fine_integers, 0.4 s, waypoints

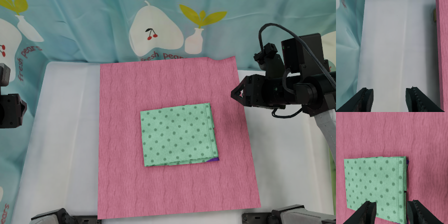R 311 -178 264, 30 48 -83, 6 -87 -49, 28. L 277 359 297, 45 1 -89, 1 -100 -1, 28. Camera 50 0 881, 34 1 -94, -2 -100 -1
31143,-17779,26352,-25958,310,-4116,2768,27661,35924,29706,-30460,-125,-7323,2805

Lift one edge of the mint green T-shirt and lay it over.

done
